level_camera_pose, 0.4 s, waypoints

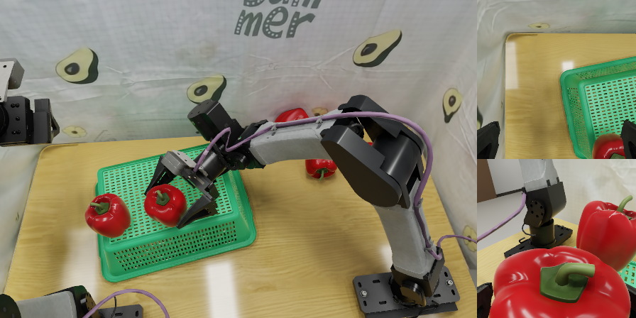R -136 622 271, -69 15 -71, -71 2 70, 89. L -350 474 340, -2 89 45, 100 -2 8, 89. Camera 773, 0 86 52, 100 0 0
R466655318431515429429502570089 L412619335498589545600498508089

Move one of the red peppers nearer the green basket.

R482648324434551445441511580089 L412619335498590545600498508090
